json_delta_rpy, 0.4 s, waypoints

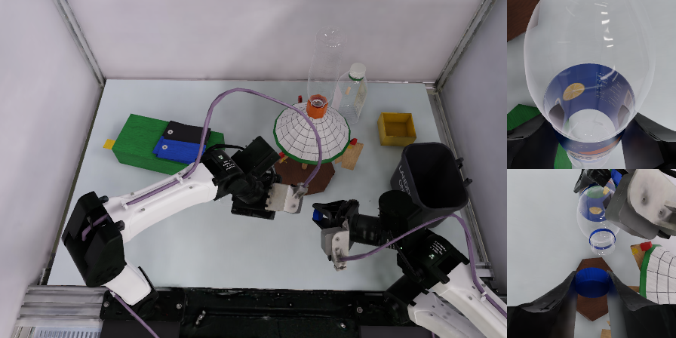R 165 -101 215, 31 88 -35, 67 6 74, 29. L 227 38 151, 16 -39 -91, -95 20 -26, 49. Camera -180 27 983, 51 2 -86, 2 -100 -1

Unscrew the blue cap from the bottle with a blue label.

{"right": {"position": {"x": 4.0, "y": -1.3, "z": 5.3}, "rotation": {"roll": 0.1, "pitch": -1.1, "yaw": -1.2}, "grip": 0.00}, "left": {"position": {"x": -1.5, "y": 0.0, "z": 0.7}, "rotation": {"roll": 0.1, "pitch": 0.4, "yaw": -0.5}, "grip": 0.06}}
